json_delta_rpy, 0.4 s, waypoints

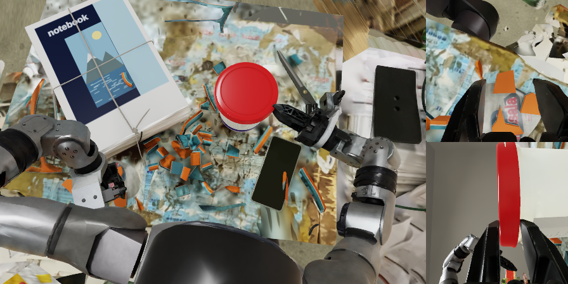R 311 -50 113, 27 96 -1, -2 -1 -100, 18. L 53 230 76, -45 -25 -86, -50 87 1, 42. Camera 63 20 704, 24 6 -97, 26 -97 0

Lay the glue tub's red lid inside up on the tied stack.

{"right": {"position": {"x": -0.8, "y": -0.1, "z": 45.1}, "rotation": {"roll": -1.1, "pitch": -3.5, "yaw": 0.0}, "grip": 0.00}}
